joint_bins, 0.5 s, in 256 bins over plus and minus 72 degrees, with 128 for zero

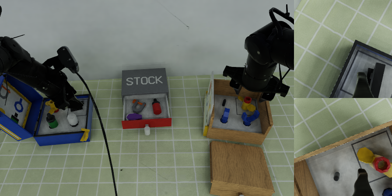R joints 19 118 -94 -18 58 58, 459 -212 106, 29 -19 -94, -54 -84 0, 50. L joints 6 123 -96 -31 58 82, 481 255 84, 24 -39 -89, -88 -48 -2, 48. Camera 24 42 581, 67 2 -74, -1 -100 -4

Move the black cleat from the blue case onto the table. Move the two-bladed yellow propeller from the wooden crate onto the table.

128 128 128 128 128 128 128 133 130 127 124 131 148 124
